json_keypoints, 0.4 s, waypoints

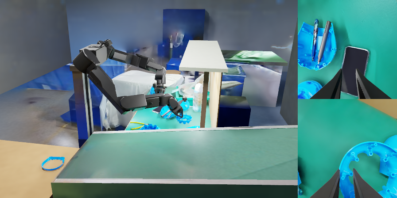R 611 -62 77, 50 26 -82, 46 -89 0, 22. L 443 186 118, 0 -40 -92, -92 35 -15, 24. Camera 562 -1766 818, -10 93 -34, 99 10 0
{"right": {"points": [550.4, -93.9, 175.5, 601.1, -43.9, 76.6, 620.3, -81.0, 76.5]}, "left": {"points": [443.4, 234.1, 228.1, 422.8, 194.3, 114.6, 463.8, 178.7, 121.3]}}

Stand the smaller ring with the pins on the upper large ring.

{"right": {"points": [400.3, -162.6, 196.8, 463.3, -131.1, 99.1, 469.1, -150.2, 98.7]}, "left": {"points": [443.5, 234.1, 228.0, 422.2, 194.4, 114.5, 464.2, 178.5, 121.3]}}
